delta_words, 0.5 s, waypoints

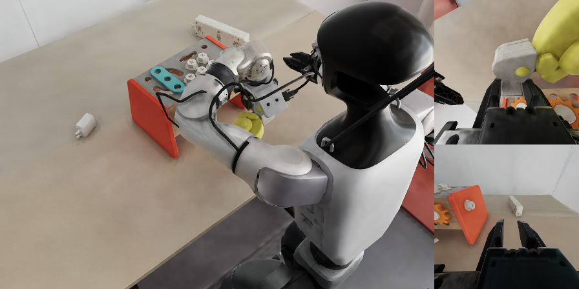R 183 660 804, -71 15 69, 70 1 72, 24. L 89 676 660, 11 97 22, -90 19 -40, 33. Camera 780, 0 78 62, 100 0 0

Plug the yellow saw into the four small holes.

R right 0 tipaway 0 close 1 L left 11 up 47 away 19 tipnear 8 ccw 28 tipright 23 close 15
